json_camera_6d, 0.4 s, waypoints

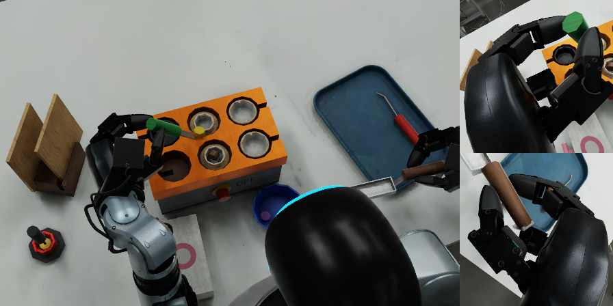R 306 34 931, -66 51 55, -21 -83 52, 17, tips 13 75 130, 13 95 130, -36 41 63. L -108 -35 823, 70 -56 45, 71 65 -29, 16, tips 5 -77 128, 5 -96 128, -41 -45 60. Camera 950, 0 -43 -90
{"right": {"position": [0.306, 0.034, 0.931], "rotation": [-0.721, -0.226, -0.655, -0.211, -0.829, 0.518], "gripper": 0.017, "thumb": [0.013, 0.075, 0.130], "index": [0.013, 0.095, 0.130], "middle": [-0.036, 0.041, 0.063]}, "left": {"position": [-0.108, -0.035, 0.823], "rotation": [0.127, -0.519, -0.845, 0.706, 0.646, -0.291], "gripper": 0.016, "thumb": [0.005, -0.077, 0.128], "index": [0.005, -0.096, 0.128], "middle": [-0.041, -0.045, 0.060]}}

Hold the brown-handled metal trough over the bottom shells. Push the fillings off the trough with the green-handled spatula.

{"right": {"position": [0.325, 0.083, 0.968], "rotation": [-0.756, -0.195, -0.625, -0.200, -0.840, 0.504], "gripper": 0.000, "thumb": [0.013, 0.075, 0.130], "index": [0.013, 0.095, 0.130], "middle": [-0.036, 0.041, 0.063]}, "left": {"position": [-0.108, -0.035, 0.823], "rotation": [0.128, -0.521, -0.844, 0.706, 0.646, -0.292], "gripper": 0.000, "thumb": [0.005, -0.077, 0.127], "index": [0.005, -0.096, 0.128], "middle": [-0.041, -0.045, 0.060]}}
